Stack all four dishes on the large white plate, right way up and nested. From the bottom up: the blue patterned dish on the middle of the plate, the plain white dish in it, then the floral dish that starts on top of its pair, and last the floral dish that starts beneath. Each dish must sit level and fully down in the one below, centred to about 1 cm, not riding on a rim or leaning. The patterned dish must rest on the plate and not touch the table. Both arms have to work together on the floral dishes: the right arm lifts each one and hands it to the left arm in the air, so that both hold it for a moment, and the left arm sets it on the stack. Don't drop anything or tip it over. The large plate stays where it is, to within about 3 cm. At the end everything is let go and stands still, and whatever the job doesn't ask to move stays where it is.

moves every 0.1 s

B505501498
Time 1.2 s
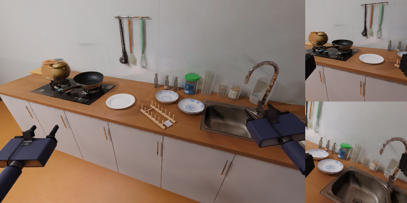C532 R606586372499489599596471497083e629653240 L392601361499489599600500501082e396656215 E500532

R500502501 B510503496
R500502501 B514505494
B517506494
B518507493
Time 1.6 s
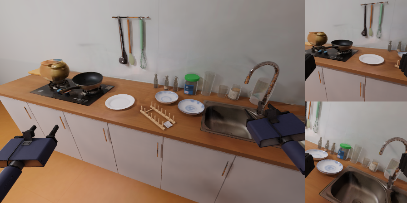C532 R606583374499489599596471498083e630651241 L392598361498489599600500502082e397653215 E500532

R501501501 B518507493
R501501501 B518507493
B518507493
B518507493
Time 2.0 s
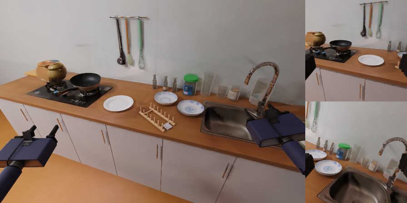C532 R606585373500489599596471497083e629653240 L391600363499489599600500501082e395655217 E500532

B518507493
B518507493
B518507492
B518507493
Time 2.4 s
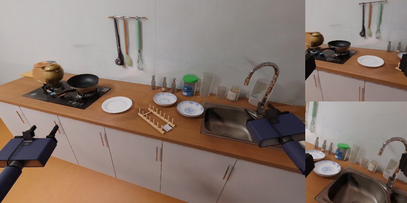C532 R606584371501489599596471496083e627651237 L391598363500489599600500500082e393654216 E500532

B518507493
B519507493
B519506493
B519506492
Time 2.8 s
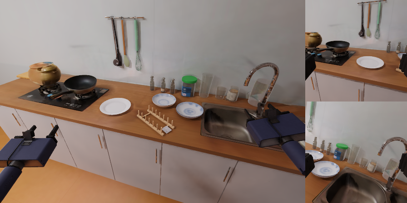C532 R606584370502489599595471495083e627652237 L392599364501489599600500499082e393654218 E500532

B518507492
B518507493
B518507493
B518507493
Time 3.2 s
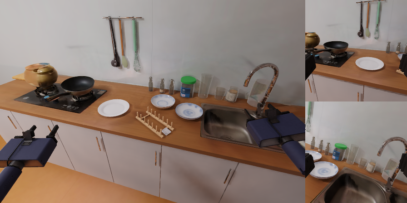C532 R607582375500489599596471497083e631649242 L393597364499489599600500501082e397652218 E500532

B518507493
B518507493
B518507492
B518507492
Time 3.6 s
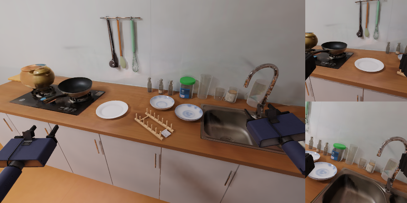C532 R607586373499489599596471498083e631654241 L393601362498489599600500502082e398656215 E500532

B518507493
B518507493
B518507493
B518507493
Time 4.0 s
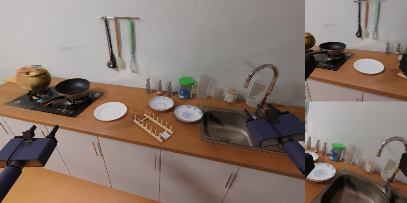C532 R605583374500489599596471497083e627650241 L390597364499489599600500501082e394653218 E500532

B518507492
B518507492
B518507493
B518507493
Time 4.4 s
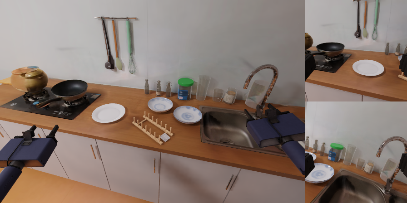C532 R606584373499489599596471497083e630651240 L392598362499489599600500501082e396654216 E500532

B518507493
B518507493
B518507493
B518507493
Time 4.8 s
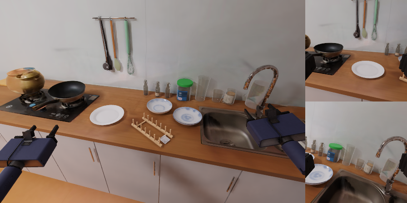C532 R605588375500489599596471497083e628655241 L390602365499489599600500501082e394658218 E500532

B518507492
B518507493
B518507493
B518507492
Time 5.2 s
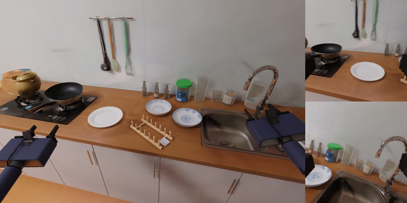C532 R607587373499489599596471497083e630654240 L392601362499489599600500501082e397657215 E500532

B518507493
B518507493
B518507493
B518507493
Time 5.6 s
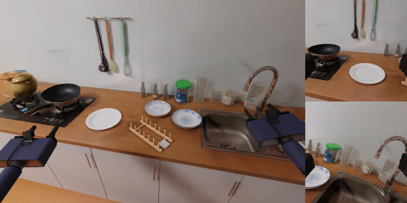C532 R610583374500489599596471497083e633650241 L396598364499489599600500501082e400653217 E500532

B518507492
B518507492
B518507493
B518507493
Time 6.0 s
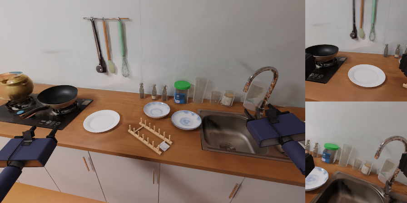C532 R606585374499489599596471498083e630652241 L392599362498489599600500502082e397655215 E500532

B518507493
B518507493
B518507493
B518507493
